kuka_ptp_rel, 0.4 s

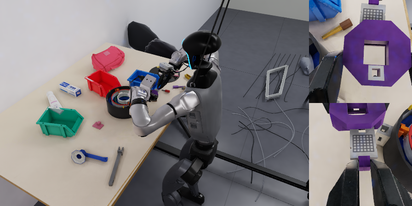R joints -57 -84 31 -41 69 39 35, 213 -35 162, 14 79 -60, 99 -7 13, 9. L joints -60 78 -38 -35 -60 34 -41, 213 37 157, 6 -80 -59, -99 1 -11, 52. Camera -285 827 881, 40 -66 -64, -85 -52 0

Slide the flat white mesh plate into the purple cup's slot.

R: PTP_REL {A1 -0.55, A2 1.03, A3 0.36, A4 -0.12, A5 0.03, A6 0.91, A7 -0.75}
R: GRIP(0.0)
L: PTP_REL {A1 0.16, A2 -0.15, A3 0.20, A4 0.02, A5 0.11, A6 0.16, A7 -0.22}
L: GRIP(11.2)
